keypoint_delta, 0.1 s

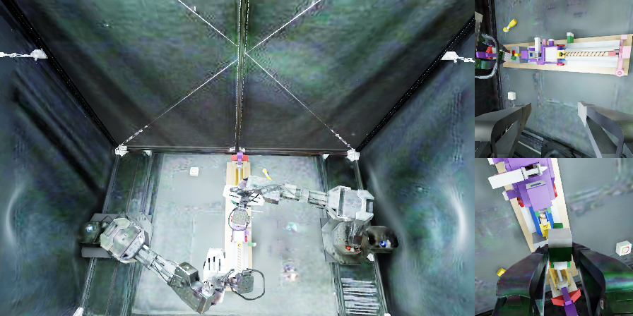R 29 1013 317, -17 99 1, -97 -17 19, 22. L -40 917 88, 15 86 49, 0 50 -87, 56. Camera 1216, 2 89 45, 100 -2 0

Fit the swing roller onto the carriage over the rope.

R494507504495497501536507491 L500500500500503496500498504
